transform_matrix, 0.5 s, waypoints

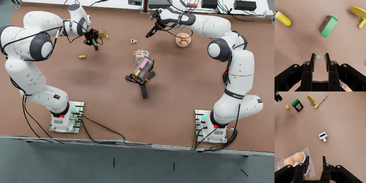R 615 -32 131, -9 59 -80, 88 -33 -34, 36. L 504 369 137, 1 -14 -99, 81 -58 9, 27. Camera -302 10 1276, 36 1 -93, 6 -100 1
right matrix: 0.468 0.879 -0.091 0.615 0.736 -0.330 0.591 -0.032 0.490 -0.344 -0.801 0.131; gripper: 0.036
left matrix: 0.588 0.809 0.014 0.504 0.803 -0.581 -0.136 0.369 -0.102 0.091 -0.991 0.137; gripper: 0.027

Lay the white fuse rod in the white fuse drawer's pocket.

right matrix: 0.204 0.979 -0.029 0.637 0.739 -0.134 0.661 -0.004 0.643 -0.156 -0.750 0.089
left matrix: 0.467 0.884 -0.002 0.556 0.869 -0.459 -0.187 0.268 -0.166 0.085 -0.982 0.121; gripper: 0.000
